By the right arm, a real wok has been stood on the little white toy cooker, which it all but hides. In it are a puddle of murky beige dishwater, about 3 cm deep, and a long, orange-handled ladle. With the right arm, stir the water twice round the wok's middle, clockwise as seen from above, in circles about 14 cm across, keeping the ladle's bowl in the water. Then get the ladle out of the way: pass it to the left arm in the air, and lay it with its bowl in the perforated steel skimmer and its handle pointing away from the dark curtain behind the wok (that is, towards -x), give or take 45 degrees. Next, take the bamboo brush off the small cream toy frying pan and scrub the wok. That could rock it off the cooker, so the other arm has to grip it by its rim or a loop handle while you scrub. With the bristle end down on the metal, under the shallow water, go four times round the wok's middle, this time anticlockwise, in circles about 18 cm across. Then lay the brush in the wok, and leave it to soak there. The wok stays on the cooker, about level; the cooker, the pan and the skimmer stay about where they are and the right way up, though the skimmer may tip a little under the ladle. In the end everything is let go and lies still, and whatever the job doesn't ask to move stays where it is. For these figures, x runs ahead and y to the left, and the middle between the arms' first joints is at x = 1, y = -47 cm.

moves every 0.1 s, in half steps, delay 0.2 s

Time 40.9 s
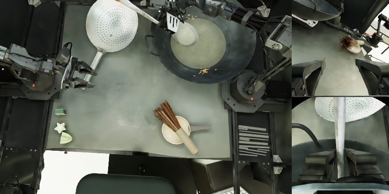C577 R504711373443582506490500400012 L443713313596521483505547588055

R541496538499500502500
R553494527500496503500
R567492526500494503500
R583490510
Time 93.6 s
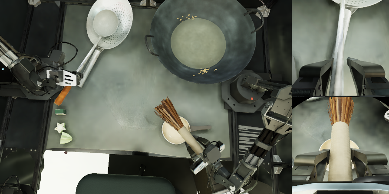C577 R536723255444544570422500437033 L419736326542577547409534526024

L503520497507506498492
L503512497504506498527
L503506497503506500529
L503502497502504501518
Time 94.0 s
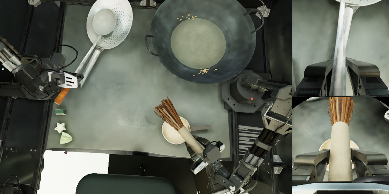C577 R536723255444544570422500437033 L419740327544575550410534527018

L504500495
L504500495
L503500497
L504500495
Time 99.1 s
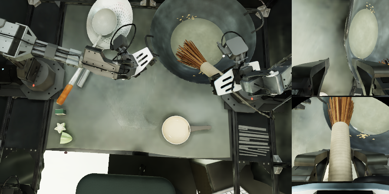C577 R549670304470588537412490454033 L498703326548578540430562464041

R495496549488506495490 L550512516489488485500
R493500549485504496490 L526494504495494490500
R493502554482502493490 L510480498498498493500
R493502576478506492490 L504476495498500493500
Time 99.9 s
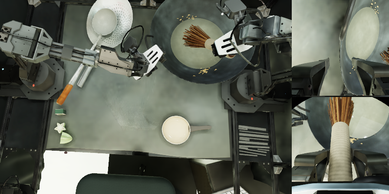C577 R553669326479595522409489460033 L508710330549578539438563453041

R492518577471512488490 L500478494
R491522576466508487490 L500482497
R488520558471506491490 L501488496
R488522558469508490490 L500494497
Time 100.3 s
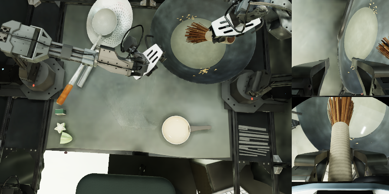C577 R554670336485598510407490465033 L508709330550577539439564453041

R488526561465508489490
R490534568459510486490
R493536567459512486490
R489526543472506492490
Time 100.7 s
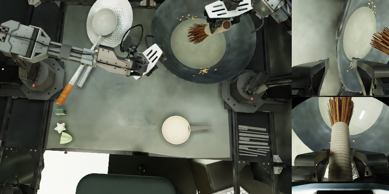C577 R555675348495599490404493472033 L508707330551577539440564453041

R489524535474506494490
R487524531477504493490
R489526535475506492490
R491520526483504496490
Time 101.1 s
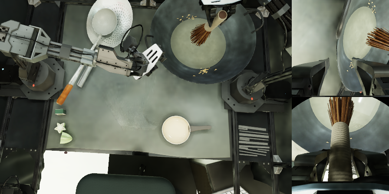C577 R555679354501597474403495478033 L508707329551577539440564453041

R490518521486504498490
R490516518486504498490
R487516518486504498490
R490516518486504498490
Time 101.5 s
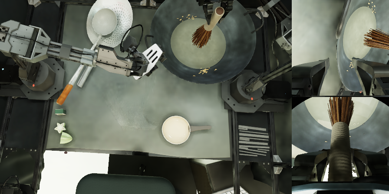C577 R555682359506593463402498481033 L508707329551576539440564453041

R490514518487504500490
R491514516487502500490
R490512515488502498490
R491510511492502501490
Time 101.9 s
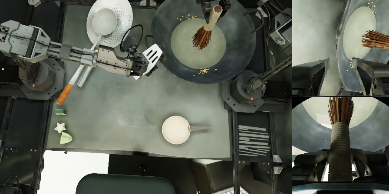C577 R555684361507590457401500483033 L508707329551576539440564453041

R491506508
R490504505
R490502505
R490502505
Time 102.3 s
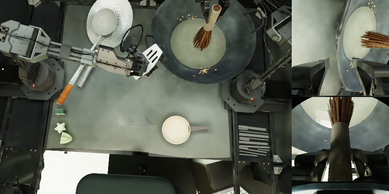C577 R555686362509588453401501484033 L508707329551576539440564453041

R490502505
R493502505
R495502503
hold
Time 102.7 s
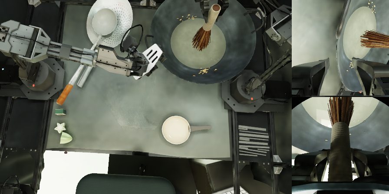C577 R554686362508587452401500484033 L508707329551576539440564453041

hold
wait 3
R503530500 L512522510
R503560497503500500490 L526540522
R505554497 L523540522
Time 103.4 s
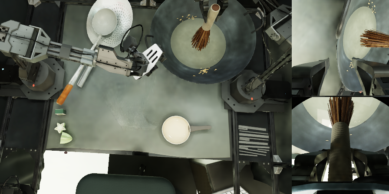C577 R554686362507587452401499484033 L508707329551576539440565453041

R508538494 L522544527
R506532492 L523544522
R506526492 L522540521
R508518491 L517536520
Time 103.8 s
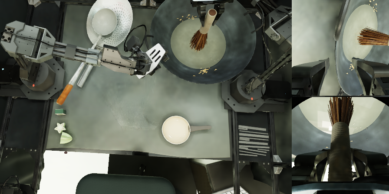C577 R553695363507588453401499485033 L512712332552576538440565453041

R506510492501498498514 L511526515
R508504494501498498505 L505518510
R505504494 L503514505
R505502494 L502512507
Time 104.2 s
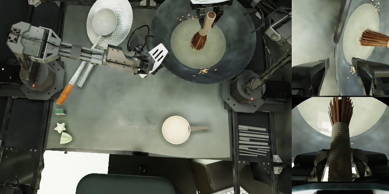C577 R554697363506588453401499485037 L514715334552576538440565453041

R505502491 L502514507
R505502494 L502514507
R504502495 L500512506
R503500497507500501500 L500506506
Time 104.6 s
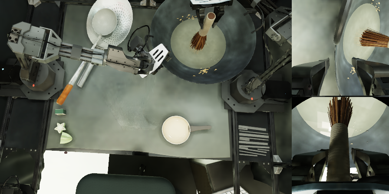C577 R554698363507588453401499485038 L514716334552576539440565453041

R501500498516500503500
R497500503529500506500
R495500503539500507500
R495502503545500506500
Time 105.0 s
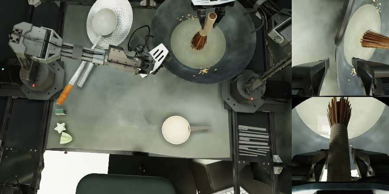C577 R555698363506591459401499485038 L515717334551577539440564453041

R495502506545500506500
R494504508545500506500 L500498500498500499460
R495504509546500505500 L500502497500502500460
R495516506529500503500 L500500500500500500472
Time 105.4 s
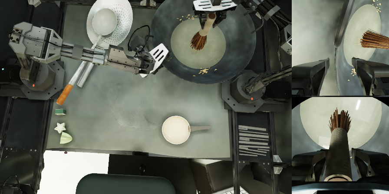C577 R554697363501599483401499484038 L515717335551576539440564453035

R496524502514500502500 L500500503500500500491
R499530502 L499500504500500500491
R497526503 L500498503500500500491
R496522502 L499500504
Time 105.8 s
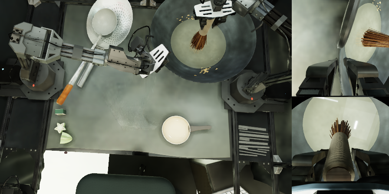C577 R554699364499600499401499484038 L515717334551577538439564453010

R497518500 L499500504
R497518500 L499500504
R494518500 L499500504
R496520502
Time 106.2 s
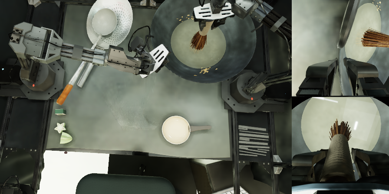C577 R554702364498600500401499484038 L515717334551577538439564453010

R497516500
R497514500
R498514499497500497461 L499498504
R498516499495500496461
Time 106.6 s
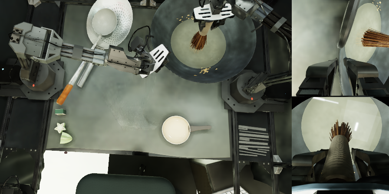C577 R554703364498600501401498484038 L515717334551577538439564453010

R497514500497500495467
R499514502498500496467 L499498504
R498514499497500497467
R500514500
R498514499
R497514500
R500514500
R497514500
R497514500
R498514499
R499516502
R499514502
R498514499495500496490
R499514502
R520508486490500484490
R540500471484502473490
R556496487493500462490
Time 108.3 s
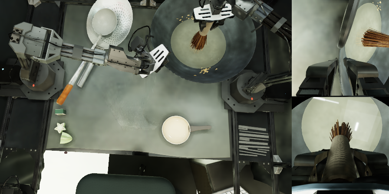C577 R554703364498600501401498484034 L515717334551577538439564453010

R559492511502500460490
R548492543520500467490
R539494565532500475490
R509496576539498491490
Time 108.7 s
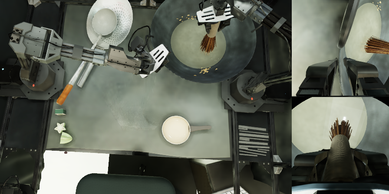C577 R562701362514599500402514483034 L515717334551577538439564453010

R487498581540498505490
R459502567534498521490
R442502550525498532490
R430502527513496540490
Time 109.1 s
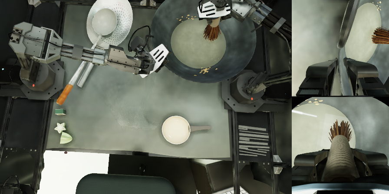C577 R562700373516597520403520485034 L515717334551577538439564453010

R423502511505496544490
R424502491492496543490
R427502478484496541490
R440502460472496534490
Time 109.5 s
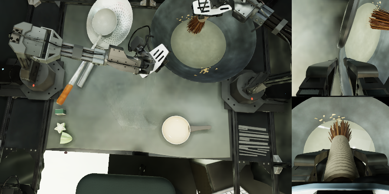C577 R551700376493596527401498483034 L515717334551577538439564453010

R447502445465496528490
R465504433459496518490
R477504428454494511490
R495502422453494500490
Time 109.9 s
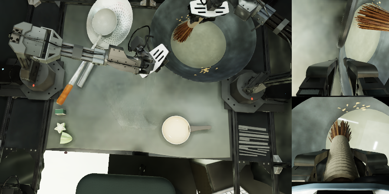C577 R542699369474596512404476483034 L515717334551577538439564453010

R508504426454494490490
R525504430458492478490
R540506437462492470490
R553508453469492463490
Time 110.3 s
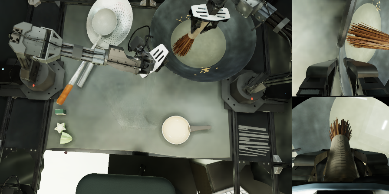C577 R542699358473596491405472486034 L515717334551577538439564453010

R567510465477492457490
R573512486489492451490
R575512501499492449490
R568510521510492454490
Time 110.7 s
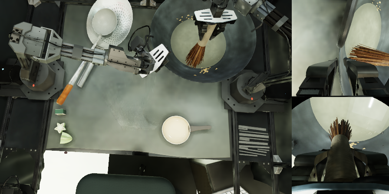C577 R553698350493596475401490486034 L514717334551577538439564454010

R567510541520494454490
R554510557530494462490
R543510570536494470490
R524508580541496482490
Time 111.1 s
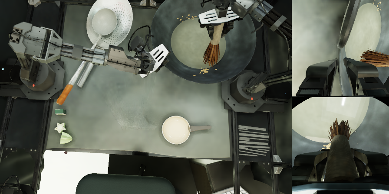C577 R564699354517597483402514483034 L514717334551577538438564454010

R508510586545496491490
R487510581543496505490
R471508578541496514490
R453506565535496524490
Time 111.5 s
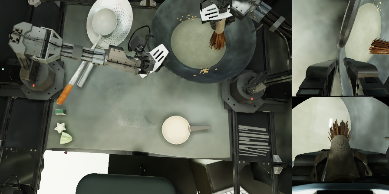C577 R567699366525597506405525484034 L514717334551577538439564454010

R439506556530496533490
R429506534517494538490
R422504521509494542490
R423504498496496541490
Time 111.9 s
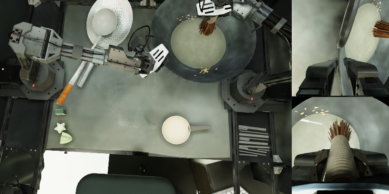C577 R559700376509596526402513485034 L515717334551577538439564453010

R426502485488496542490
R435502463477496536490
R441502452470496532490
R457502437462496523490
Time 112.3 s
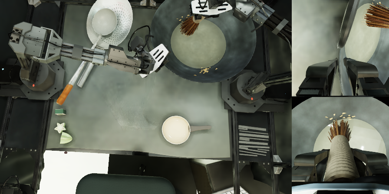C577 R547700375484596523402488482034 L515717334551577538439564453010

R469502432457496516490
R482506450469496508490
R492504457473496501490
R500506453470496495490
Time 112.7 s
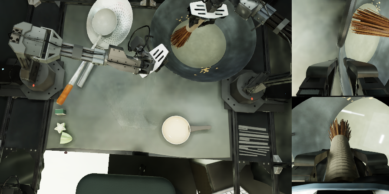C577 R541699365472596504405472484034 L514717334551577538439564453010

R501506449468494494490
R497506466478494495490
R499506473482494493490
R504508474484496491490
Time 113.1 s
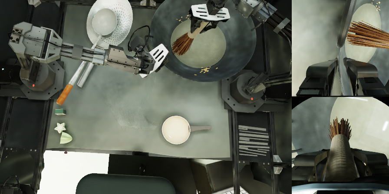C577 R542699358473596491405472487034 L514717334551577538439564453010

R506508474483496489490
R504510477485496490490
R505508478485496490490
R502508479485496490490
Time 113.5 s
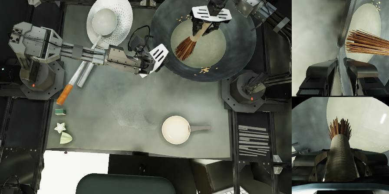C577 R544698356476596485404474487034 L514717334551577538439564453010

R505508478485496490490
R504510483487496491490
R499512486490498494490
R496512489492498494490
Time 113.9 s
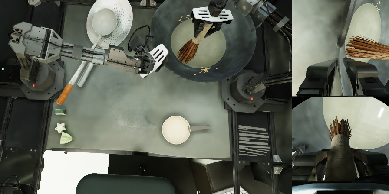C577 R546698353480596480403477487034 L514717334551577538439564453010

R496512489492498494490
R496512489491498495490
R496512489493496496490
R493512489493496496490
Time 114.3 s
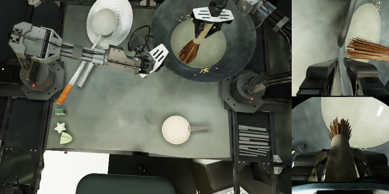C577 R547698353481596479403478488034 L514717334551577538439564453010

R495512490493498496490
R495510490493498496490
R493512489493496496490
R495510490493498496490
R495512490493498496490
R495512490493498496490
R493512489493496496490
R495512490493498496490
R521512481487496481490
R546510471482492466490
R565510479486492454490
R575512492493492449490
R573512512506490450490
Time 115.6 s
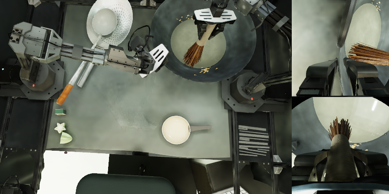C577 R551698351490596475402487487034 L514717334551577538439564454010

R568510531516490453490
R560512553526494460490
R548510564534494466490
R532510577541496477490
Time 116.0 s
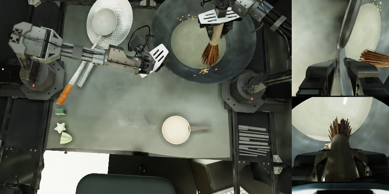C577 R563699353515597481402512483034 L515717334551577538439564453010

R517508582543496487490
R495510583543496499490
R480508580542496509490
R457508569537496521490
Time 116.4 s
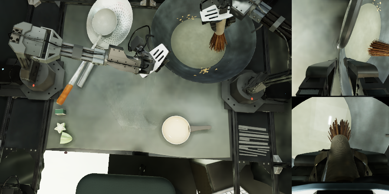C577 R567699364525597504405526484034 L515717334552577538439564453010

R447506560532494527490
R433504542523494535490
R424504527515494541490
R422504505501496543490 L499504502
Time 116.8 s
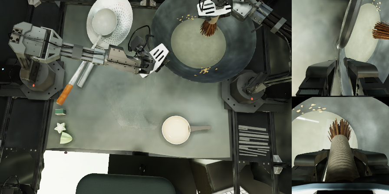C577 R560700375512596524402516486034 L515717334552577538440564453010

R423502492492496543490
R431502473480496538490
R437502460475498536490
R449502443467496527490
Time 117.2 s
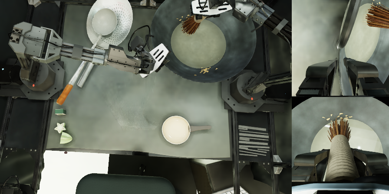C577 R549700376490596526402494482034 L515717334552577538440564453010

R460502432459494520490
R480504425455494509490
R497506424453496500490
R512504424455494488490
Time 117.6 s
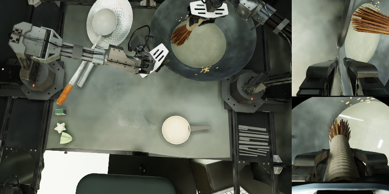C577 R541699366472596506405473484034 L515717334552577538440564453009

R525504427457492479490
R540504437463490469490
R551508449467492462490
R567512468478492455490
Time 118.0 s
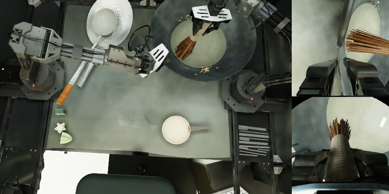C577 R545698355478596484404476487034 L515717334551577538439564453009

R572512480486490451490
R574512502499492449490
R571510521510492451490
R563510543523492457490
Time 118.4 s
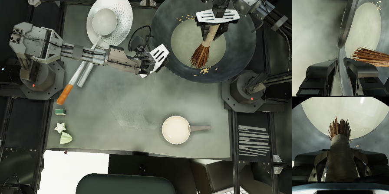C577 R556698350500597474401496485034 L515717334551577538438564455010

R555510559530494462490 L500496503
R537510574537496471490 L499496502
R527508583542496481490
R506508586545496493490
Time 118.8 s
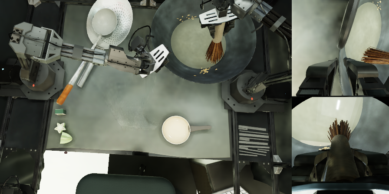C577 R566699356521597488403519482034 L515717334551577538438564455010

R490508586544496503490
R468508575540496515490
R453508568537496524490
R439508550527496533490
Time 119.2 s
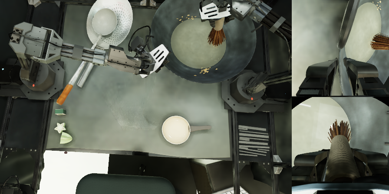C577 R566699369523597513404524485034 L515717334552577538439564454010

R428504539520494538490
R422506515506494542490
R422504499498496543490
R432502484488496539490
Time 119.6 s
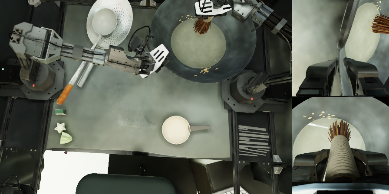C577 R555700377502596528401507484034 L515717334552577538439564453010

R446502477484498531490
R458502475482498524490
R472502484487498515490
R480504483487498510490
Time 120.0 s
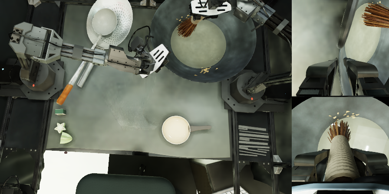C577 R545700374481596522403485482034 L515717334551577538439564453010

R483504483488500508490
R483504480486498507490
R484504479488498505490
R484506479488498505490
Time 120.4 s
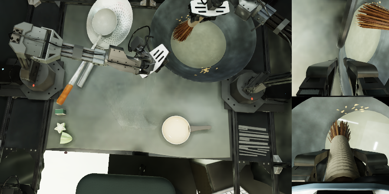C577 R543699371475596516404478483034 L515717334551577538439564453010

R484506481488498505490
R484506481488498505490
R486506486489498504490
R491508489492498501490
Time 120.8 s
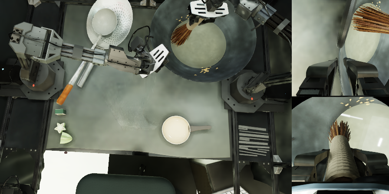C577 R541699368472596509405474483034 L515717334551577538439564453010

R491506495
R491508495
R490508497
R490506499
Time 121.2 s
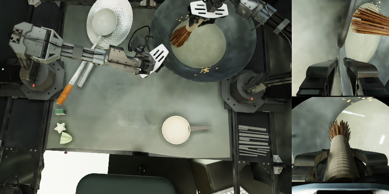C577 R541699366471596507405473484034 L515717334551577538439564453010

R491506498
R493502499
R493500499
R494500500
